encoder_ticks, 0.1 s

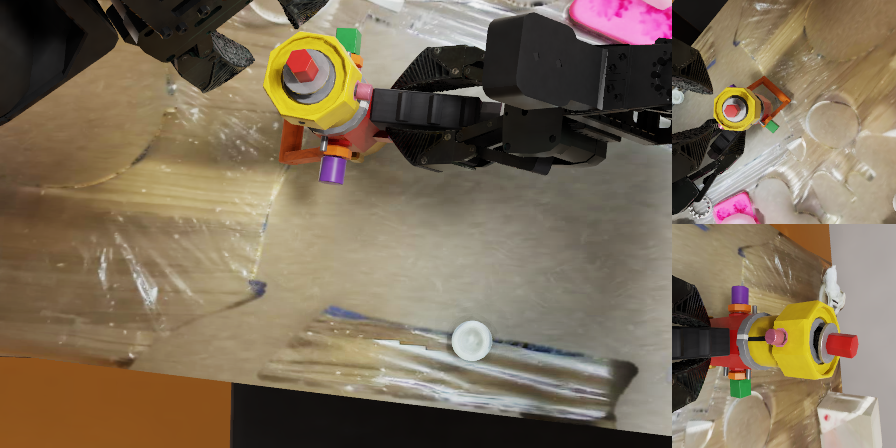R joints -64 -43 132 -82 -50 -32 10, 302 -44 70, 7 86 -51, 99 -10 -2, 26. L joints -85 26 -99 -127 171 -48 83, 311 -2 263, -3 1 -100, 59 -81 -2, 32. Camera 146 -210 901, 8 25 -96, 2 -97 -25
1319,1563,3552,1120,1485,1680,2166,26,1082,2349,918,603,3999,1502,2990,32

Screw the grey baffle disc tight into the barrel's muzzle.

1319,1563,3552,1120,1485,1680,2166,0,1096,2348,903,614,3991,1507,2976,32
